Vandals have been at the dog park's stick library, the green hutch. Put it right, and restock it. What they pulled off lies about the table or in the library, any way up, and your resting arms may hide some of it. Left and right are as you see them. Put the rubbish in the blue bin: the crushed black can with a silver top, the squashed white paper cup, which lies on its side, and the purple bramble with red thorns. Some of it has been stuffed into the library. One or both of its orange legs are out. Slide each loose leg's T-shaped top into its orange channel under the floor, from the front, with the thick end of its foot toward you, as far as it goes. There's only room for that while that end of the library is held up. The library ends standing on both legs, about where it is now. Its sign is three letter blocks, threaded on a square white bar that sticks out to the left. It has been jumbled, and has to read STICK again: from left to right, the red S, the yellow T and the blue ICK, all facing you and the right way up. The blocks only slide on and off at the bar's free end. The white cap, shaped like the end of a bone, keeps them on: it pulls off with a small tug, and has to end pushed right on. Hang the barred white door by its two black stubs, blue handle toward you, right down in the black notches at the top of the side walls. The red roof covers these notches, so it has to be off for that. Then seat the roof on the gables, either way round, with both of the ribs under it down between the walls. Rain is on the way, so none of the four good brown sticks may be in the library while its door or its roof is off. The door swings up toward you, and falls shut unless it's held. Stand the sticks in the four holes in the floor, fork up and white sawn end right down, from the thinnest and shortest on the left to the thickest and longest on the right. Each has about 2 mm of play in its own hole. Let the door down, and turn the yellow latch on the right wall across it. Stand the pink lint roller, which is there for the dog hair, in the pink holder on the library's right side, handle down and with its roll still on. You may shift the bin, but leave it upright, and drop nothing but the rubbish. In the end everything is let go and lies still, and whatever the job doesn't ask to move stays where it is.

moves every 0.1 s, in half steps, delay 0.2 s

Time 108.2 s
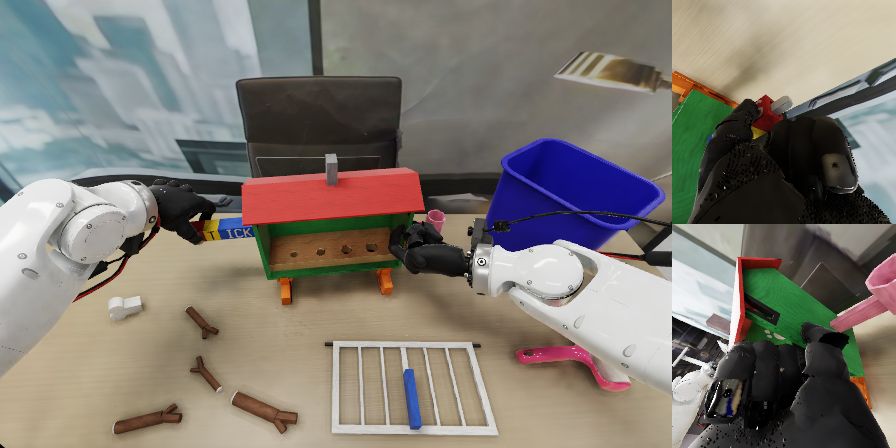C547 R535614352490525596600500510005e600564243 L433615353527596501491501600030e402578239

L496500500500500500507
hold
hold
hold
L496478502
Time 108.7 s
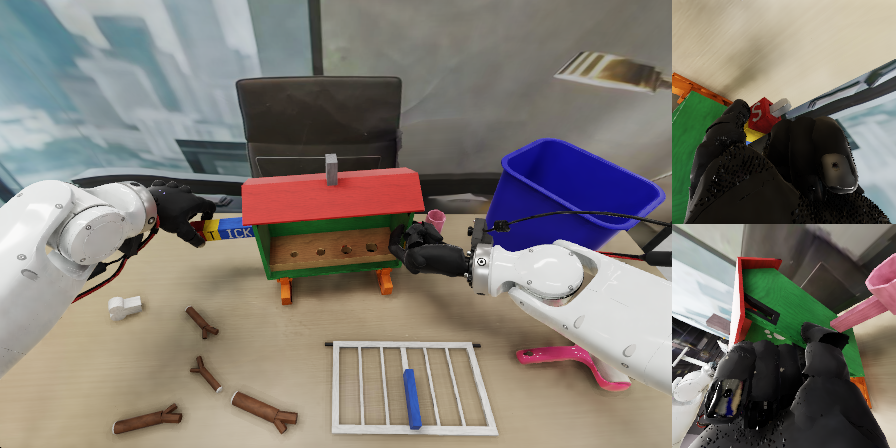C547 R535614352490525596600500510005e600564243 L432615352527596501491501600043e402578239

L492456501
L490440503
L490440501
L477448486499494506500
L467456471499486510500
